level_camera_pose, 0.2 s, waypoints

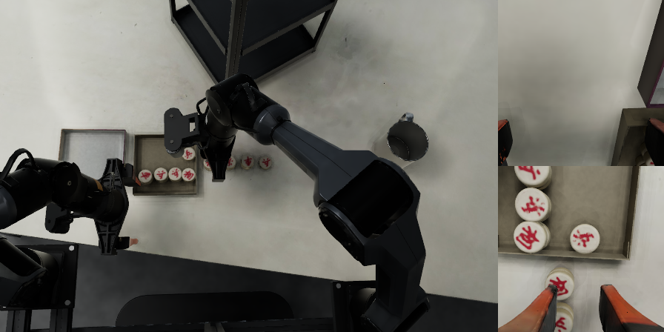R 1 812 266, -14 99 -3, -6 2 100, 35. L -142 829 145, 31 95 3, -2 -2 100, 100. Camera 858, 9 96 28, 100 -9 0
R500703316486599497494502600035 L464707286531595503498498600100

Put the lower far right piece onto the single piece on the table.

R490704317488599497492502600035
